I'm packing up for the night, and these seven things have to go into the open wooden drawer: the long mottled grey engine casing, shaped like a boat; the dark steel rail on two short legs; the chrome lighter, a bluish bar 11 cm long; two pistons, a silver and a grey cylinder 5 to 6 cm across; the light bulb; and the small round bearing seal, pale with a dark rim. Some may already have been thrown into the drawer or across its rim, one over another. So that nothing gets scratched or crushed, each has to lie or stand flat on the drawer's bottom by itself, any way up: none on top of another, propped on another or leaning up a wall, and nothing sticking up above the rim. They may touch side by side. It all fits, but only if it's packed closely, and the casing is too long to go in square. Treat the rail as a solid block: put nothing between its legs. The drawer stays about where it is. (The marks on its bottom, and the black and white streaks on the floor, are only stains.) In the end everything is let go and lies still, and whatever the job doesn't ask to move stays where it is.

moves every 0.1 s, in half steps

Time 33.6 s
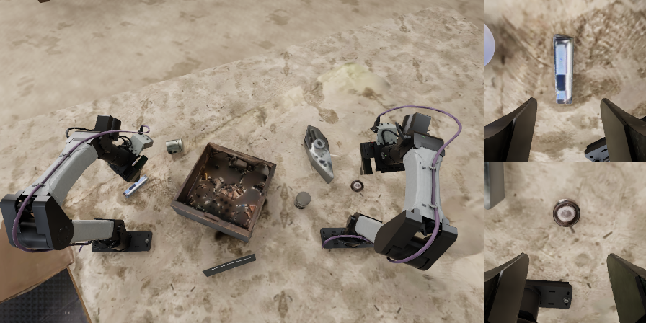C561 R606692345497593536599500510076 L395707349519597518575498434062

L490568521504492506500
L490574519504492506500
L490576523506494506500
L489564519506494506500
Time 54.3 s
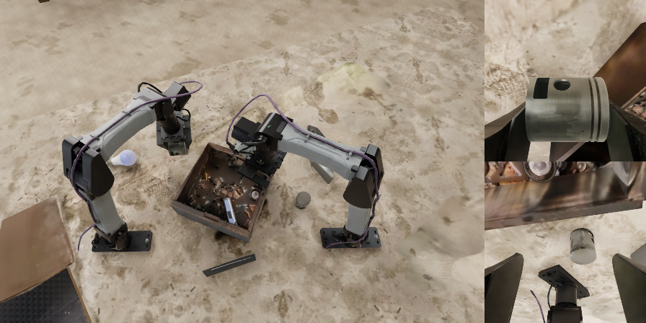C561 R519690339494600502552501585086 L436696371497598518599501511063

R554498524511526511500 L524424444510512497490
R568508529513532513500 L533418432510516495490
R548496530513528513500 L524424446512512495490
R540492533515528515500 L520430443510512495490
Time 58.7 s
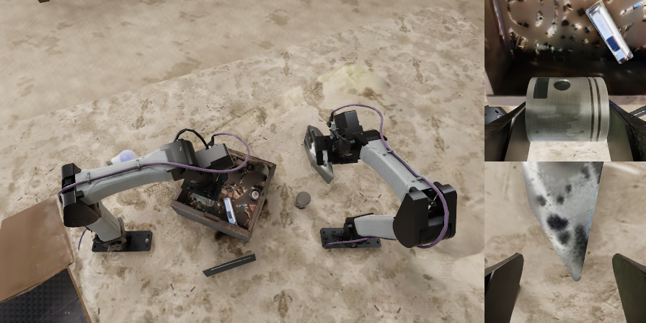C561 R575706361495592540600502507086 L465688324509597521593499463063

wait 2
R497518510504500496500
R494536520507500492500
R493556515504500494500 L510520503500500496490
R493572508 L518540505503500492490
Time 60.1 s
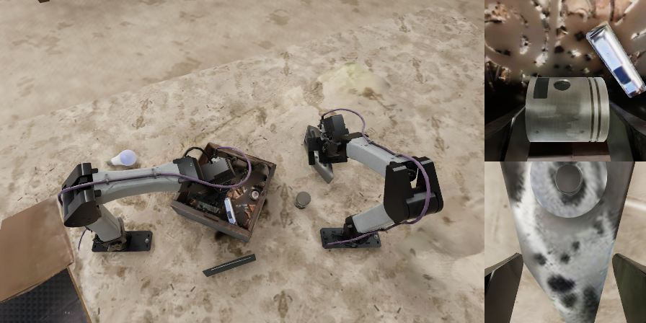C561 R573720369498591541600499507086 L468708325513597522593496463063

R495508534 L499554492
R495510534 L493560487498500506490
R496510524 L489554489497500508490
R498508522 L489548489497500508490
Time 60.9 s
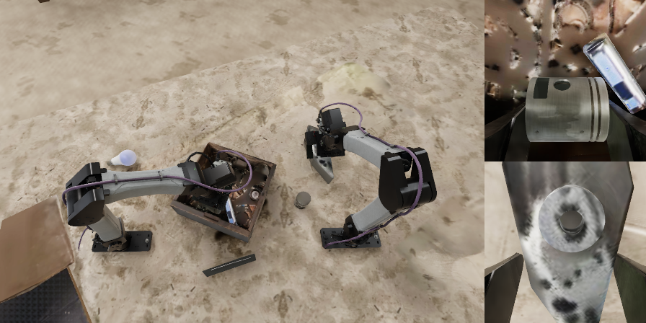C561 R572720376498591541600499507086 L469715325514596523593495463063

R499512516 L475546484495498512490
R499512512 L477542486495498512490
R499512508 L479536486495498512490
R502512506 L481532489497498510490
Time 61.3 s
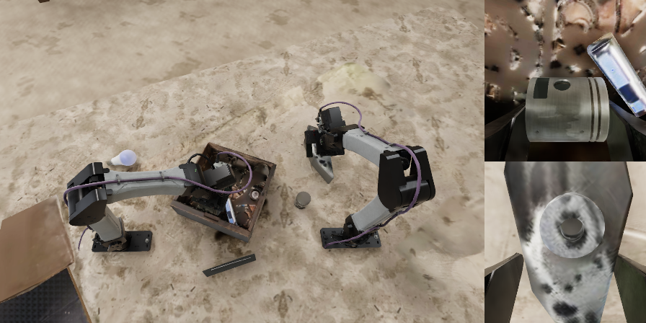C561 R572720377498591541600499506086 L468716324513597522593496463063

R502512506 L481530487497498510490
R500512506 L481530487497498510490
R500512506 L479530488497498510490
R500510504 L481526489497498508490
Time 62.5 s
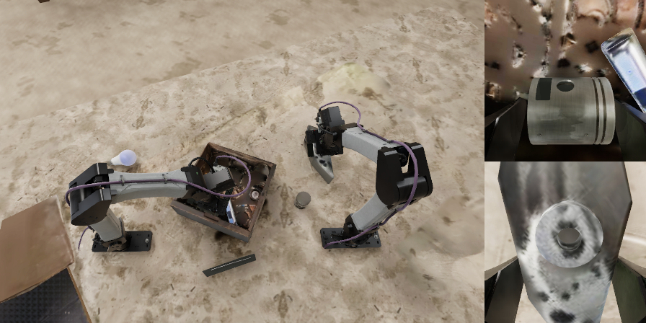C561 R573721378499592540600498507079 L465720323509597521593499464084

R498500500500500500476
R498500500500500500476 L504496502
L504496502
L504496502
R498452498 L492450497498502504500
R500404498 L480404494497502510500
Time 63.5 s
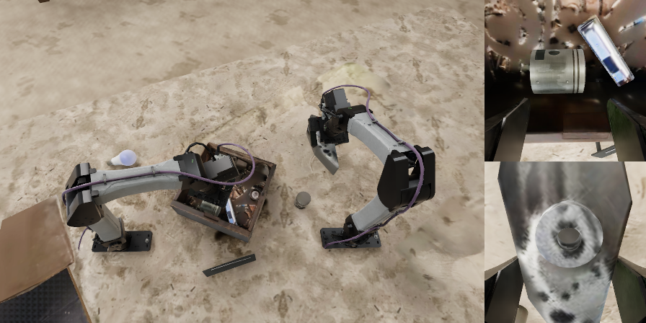C561 R572703380499593538600498507079 L469701323511597522593498463067

R449376462504470502490 L490408441508528495483
R427388452502458502490 L504418426511538489500
R417396456508452505490 L512424427513542483500
R440420465510464505490 L502444452511532487500
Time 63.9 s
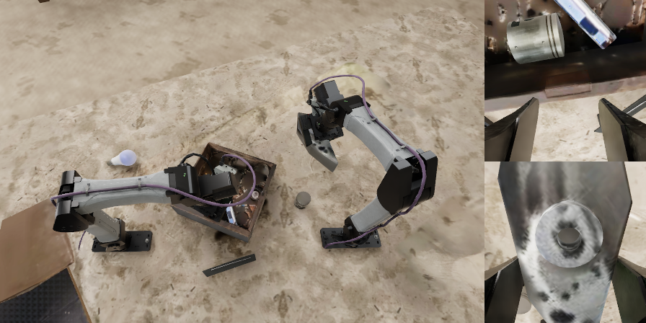C561 R561693375492594534596498527079 L471692311519595523584496446058

R445428462508464505490 L504462454513532489500
R441424463510460505490 L508474448515534487500
R450426474514468505490 L505478456513530489500
R438426475514462507490 L510486449513534485500
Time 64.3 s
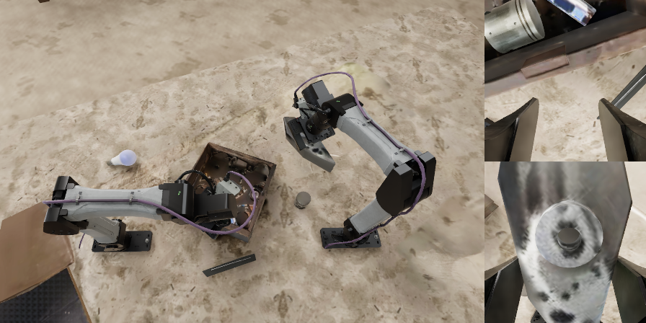C561 R552689370486594531590499544079 L472691301525594524574498433058

R434430471512460507490 L518490449513534481500
R448436476510466507490 L515492461511528481500
R440444473510464507490 L524498452512530479500
R436452471506462506490 L530506450512532475500
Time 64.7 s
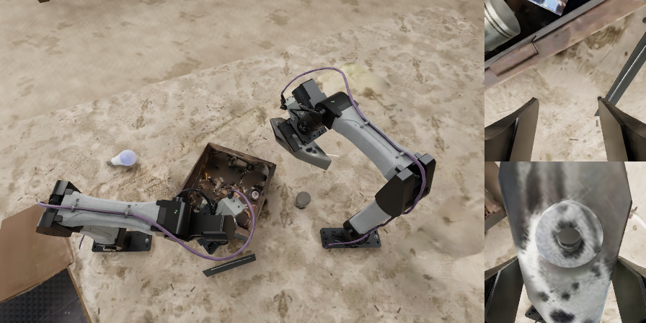C561 R543683367480593530581499559079 L473695293532592524563499422058

R444460476506466504490 L527506456512528475500
R436460475506464506490 L532510448510530475500
R438462475506464506490 L540512449510528471500
R438460475506464506490 L540514447510528471500
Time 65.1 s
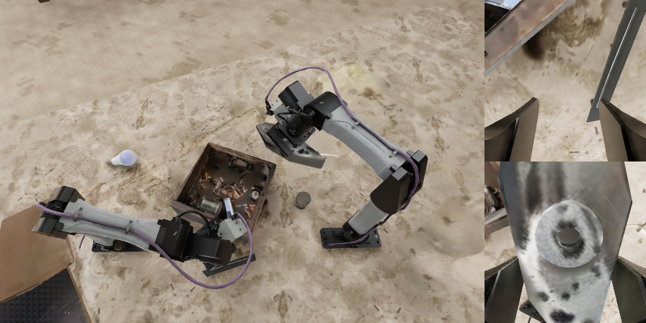C561 R534681363475594525569499572079 L475702283541588523549500413058

R434462473505462508490 L538520443508530471500
R432464471505462508490 L541522441508530471500
R432466469505462508490 L539526439508530473500
R422468466505460508490 L535512459506522476500
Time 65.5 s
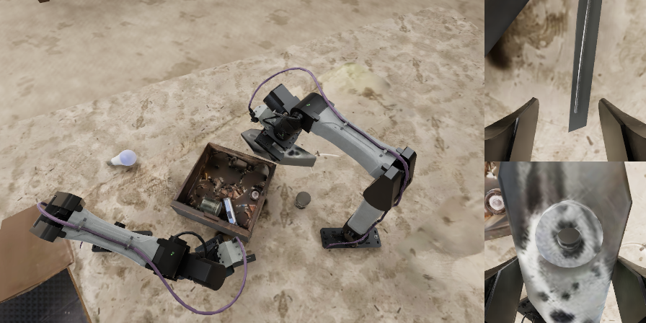C561 R524680359471594520555499584079 L477708273551584519535500406058

R415470463503456510490 L532500480503512482500
R428470468503464510490 L528490498503504486500
R426474468503462510490 L522490502503502490500
R426476466503462510490 L516492503503500492500
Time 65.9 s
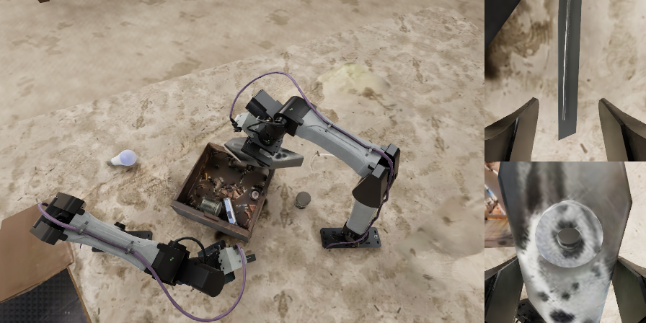C561 R512681355468594514538500592079 L479708271556581518532499405058

R428474468503464510490 L514494505
R421478464503462512490 L510494503
R423478462503462512490 L506496502
R425478462503462512490
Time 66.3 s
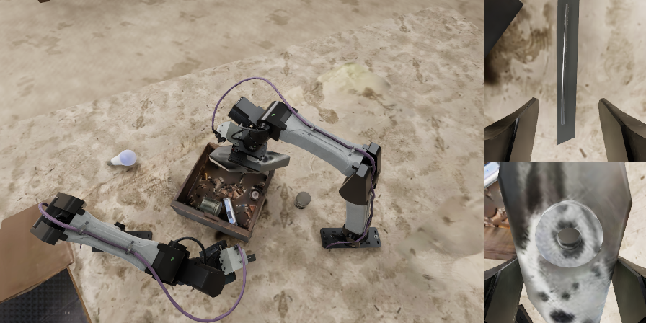C561 R501683351465593508521500598079 L480708271558580518532499405058

R446474472501472512490
R454472474501476512490
R462470477501480510490
R460468477501480510490
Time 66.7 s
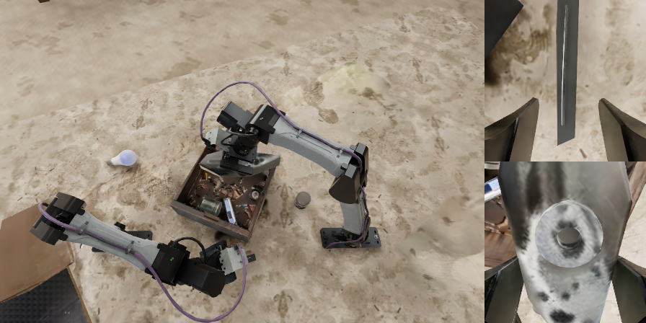C561 R494684349464593504511500599079 L481708271558579518531499405058

R460470475501480512490
R466472475501482512490
R474472476499486510490
R475468482501488510490
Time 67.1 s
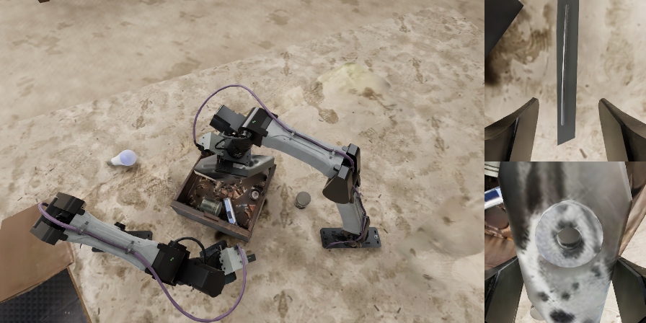C561 R489685347464593502504500600079 L481708271558579518531499405058

R473468482501488512490
R475468480501488512490
R475468480499488512490
R479466482499490512490
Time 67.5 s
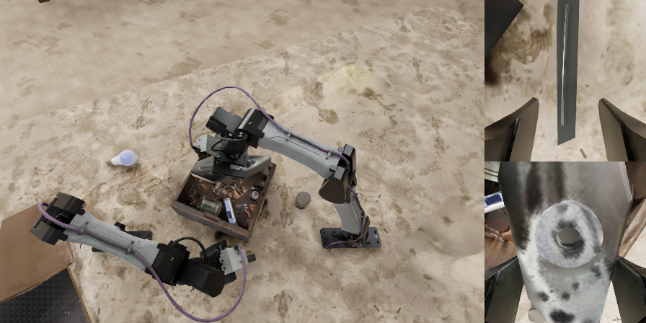C561 R487685346463593501501499600079 L480708271558580518531499405058

R485466485499492512490
R491466485499494510490
R491464487499494510490
R491464487499494510490
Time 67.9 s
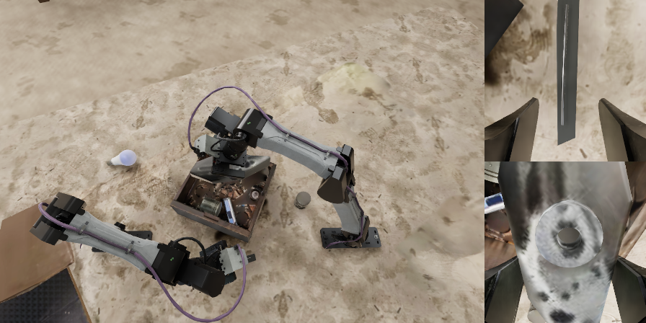C561 R487685346463593500500500600079 L480708271558580518531499405058

R491466487499494512490
R491470487499494510490
R495476490501496508490
R496476494502498506490
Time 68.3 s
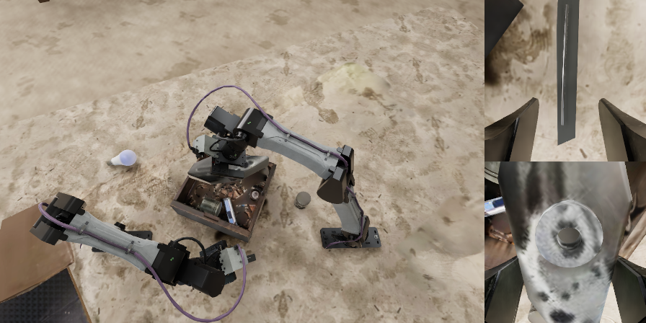C561 R485684344461592498498501600079 L480708271558580518531499405058

R500480498502500506490
R502480500502500506490
R502484502
R502484502
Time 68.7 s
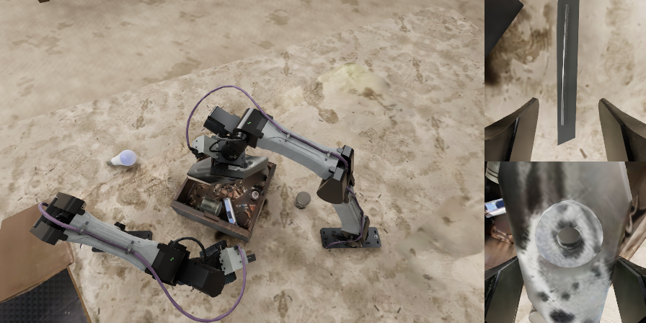C561 R485683344461592497497501600079 L480708271558580518531499405058

R494494506505500508490
R485506507509500513490
R481530507509498513490
R475550508507498511490
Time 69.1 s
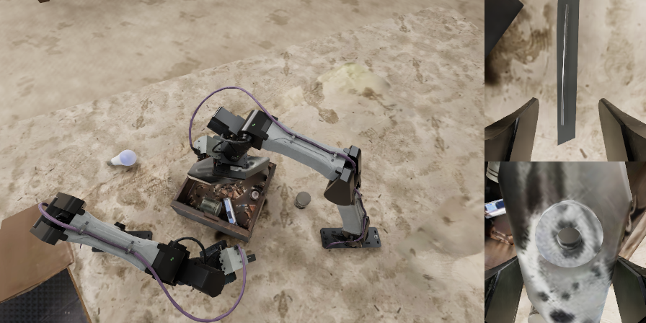C561 R486684343458591499497500600079 L480708271558580518531499405058

R471566510505498508490
R469572508505498508490
R473572510505498508490
R477568512505500508490
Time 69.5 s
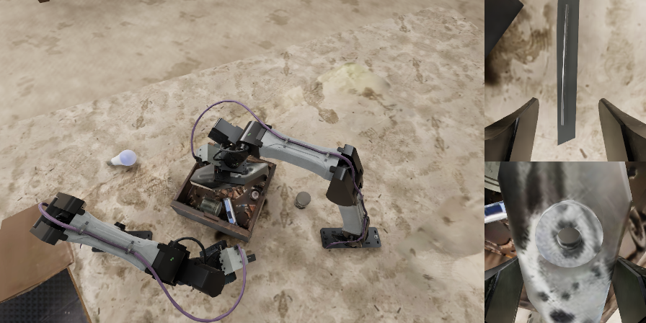C561 R485694343459591498496500600079 L480708271558580518531499405058

R480564521507500511490
R484566529507502511490
R486568525505502508490 L504518498498500498500
R484568521506502506490 L510538499496500496500
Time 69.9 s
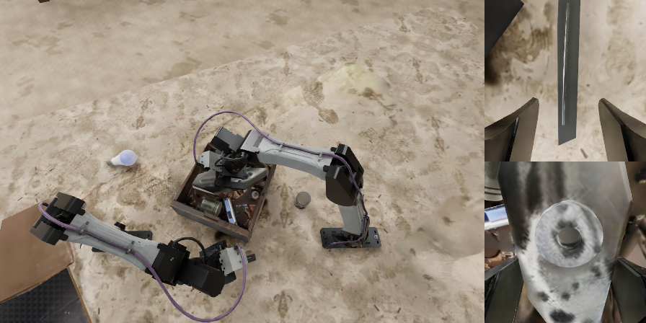C561 R485705344459591499496500600079 L480709272557580518531499405058

R483566515504502506490 L510554497
R485570509 L516560495
R492570503500500500490 L516552495498500498500
R496570500498500496490 L512542495
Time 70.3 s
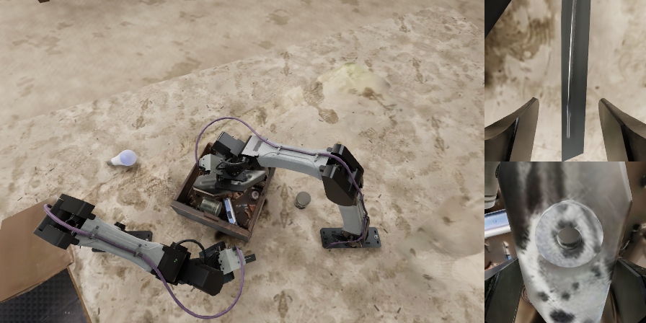C561 R485711344457590499496499600079 L478718272556580519531500405058

R496558502 L514522495
R496554504 L512514495
R498554502 L512508495
R500556502498502494490 L512508495
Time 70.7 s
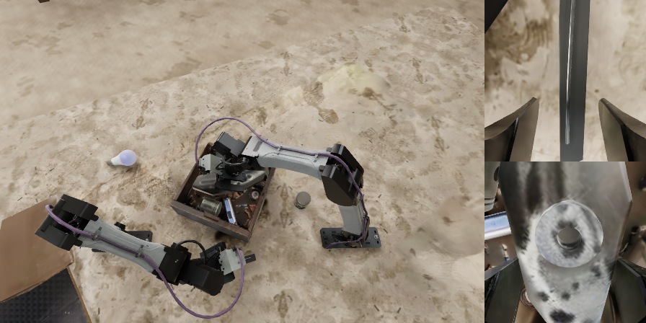C561 R484711344456590500496498600079 L479719272557580518531499405058

R500556502496502494490 L510510497
R502552500496502494490 L508510497
R502540500498502494514 L506510496500500500460
R502520500498502496508 L504506498500500502460
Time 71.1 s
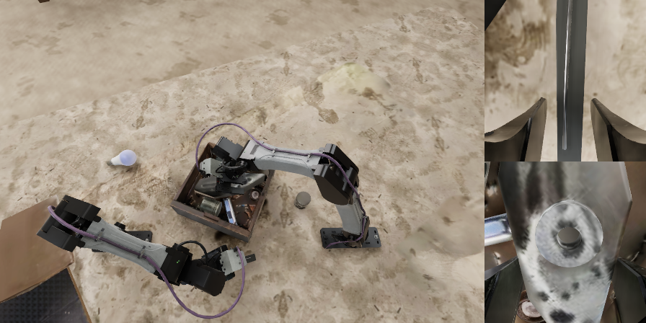C561 R484718344458591499496499600082 L480720272558580518531499405032

R500502502500502500508 L504502500500500502460
R506502498 L502500500500500502479
R510504497 L502500500500500502479
R510504497498502494500 L502500500500500502479
R521460494497502490500 L502452500
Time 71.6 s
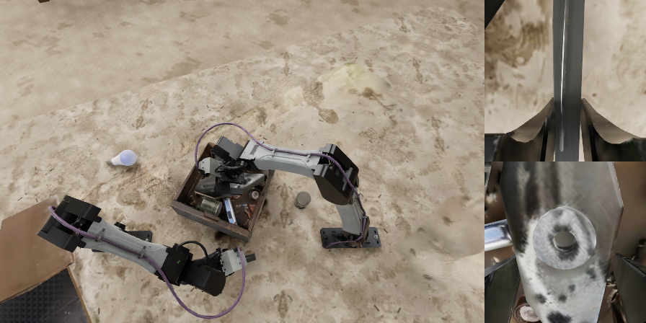C561 R483717345456590499496499600086 L480720272558580518531499405022

R529416488495502486500 L500404500
R535376491499504492500 L500358502
R543358491502508500500 L506320500498500494490
R551400486502508496500 L510342499495500488490
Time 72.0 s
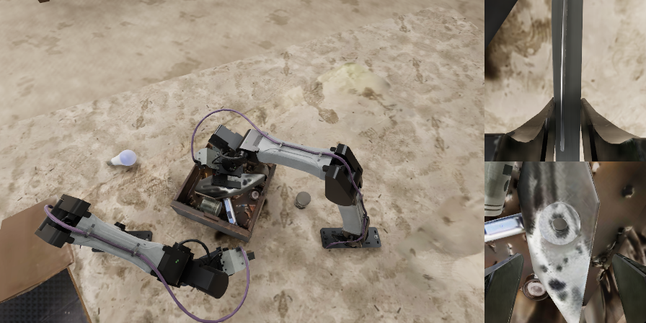C561 R481703345454589501496498600086 L479711272552583519531503405022

R572432479500512498500 L508354503495500486490
R588464479500518498500 L498374506499500492490
R608480474500524498500 L496370506
R583482488504522500500 L502378504497500490490
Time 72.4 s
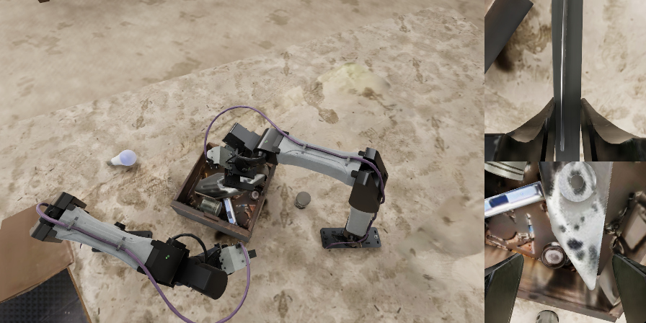C561 R492694340453588501501499600086 L479696271553583519531502405022

R574482498507524509500 L503380518497502490490
R576490500509526513500 L497384534498504494490
R595502493509530511500 L494374546498506496490
R568494501509526511500 L497388534499506492490
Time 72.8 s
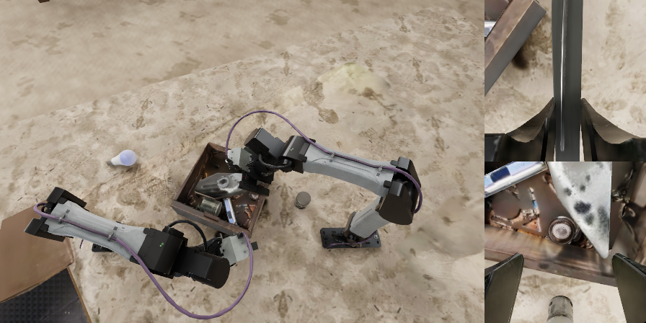C561 R506692336448585508513498599086 L481683276552584519531502405022

R562494505511526513500 L496416548498510494490
R566502505511530515500 L489444563498514500490
R588514499509532513500 L490450583498518502490
R568506503509528511500 L495446564498516494490
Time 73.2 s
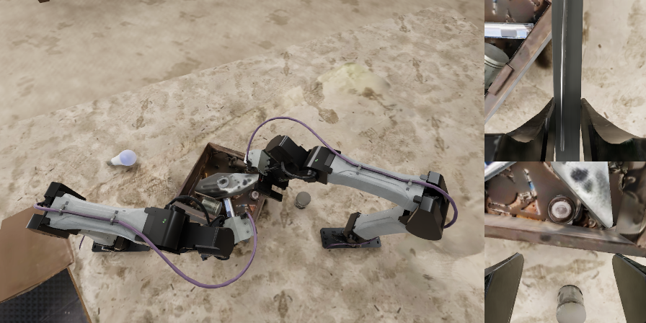C561 R517692334444581516524497597086 L479682288546587518530504405022

R562504505509528513500 L498444556499520490490
R564514505509530513500 L500444556497522490490
R582526498507534513500 L501446566495524490490
R566518503507528509500 L502444556497520488490
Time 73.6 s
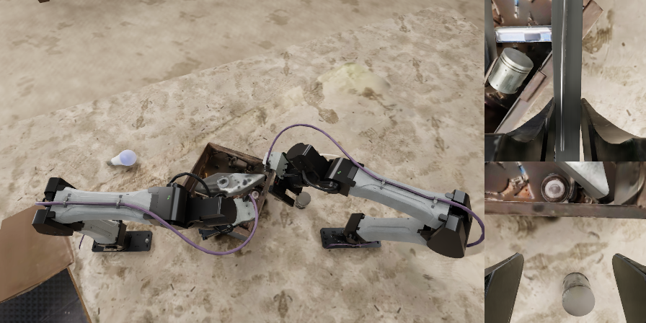C561 R527694332440576525535498594086 L478683300543589514525503403022

R560516505507528511500 L504444556497522486490
R562520505507530511500 L508446557497524486490
R578532500507534511500 L509448565495526484490
R562522503507528509500 L512448553497522484490
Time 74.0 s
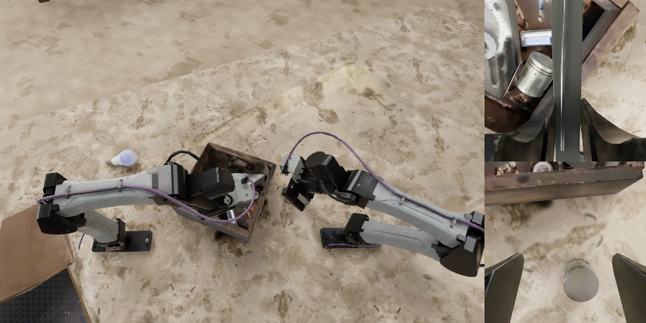C561 R535696330438572532545499589086 L477682309543590510520502402022

R558522504505530508500 L514456555497524484490
R562526503505532508500 L518460554497526484490
R574534500503536508500 L519462564495528484490
R560528501504528506500 L518458554497524484490
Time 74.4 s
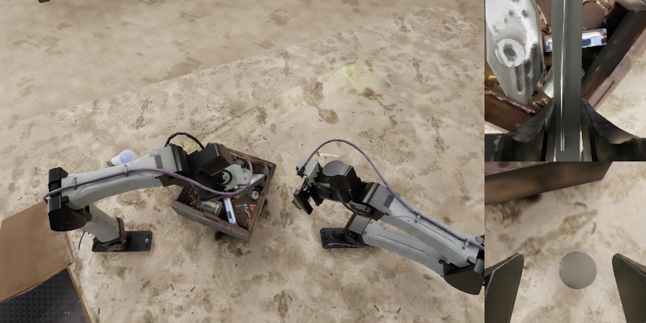C561 R543696329436563544557500582086 L476683323543590506515500401022

R542526503500520498500 L518456554499526482490
R528530502497512492500 L518456554498528480490
R524534500495510488500 L517458565496530480490
R524532500495510488500 L518458554498524480490
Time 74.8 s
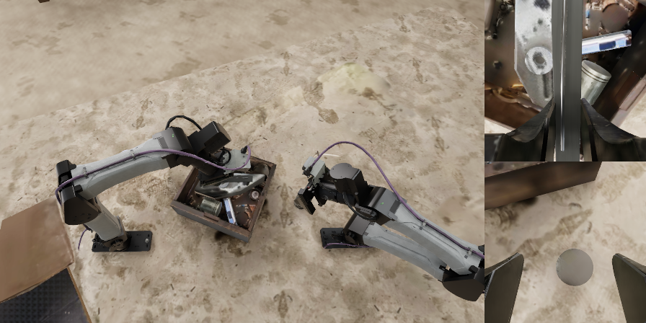C561 R545696330436561547560501580086 L476684335545589502508498400022

R524530502497510488500 L518460552500526480490
R522530502497508488500 L518458550500530478490
R520526500497506490500 L522456558498532476490
R512516499498504494500 L518456550500528476490
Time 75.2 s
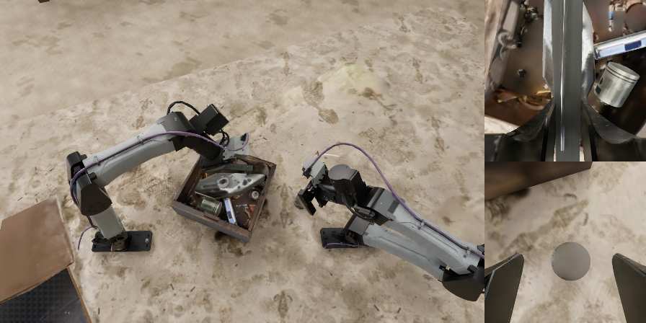C561 R547699329440564548562500579086 L477685347547588498501497400022

R506506500 L515456541500526476490
L516456525500526476490
L520452522498526476490
L521454520498522476490
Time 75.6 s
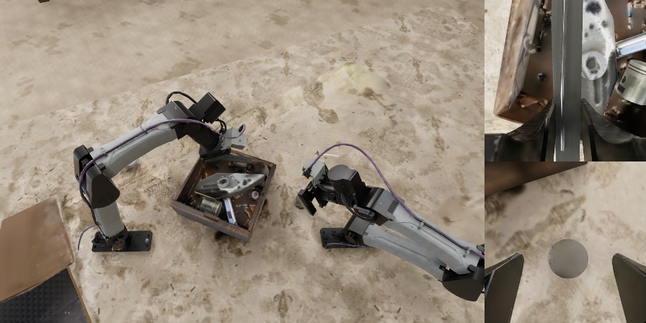C561 R548700330441565548563499578086 L476685354550587495494498400022

L519454515500520478490
L517454507500518480490
L518452501498516480490
L520452502498516480490
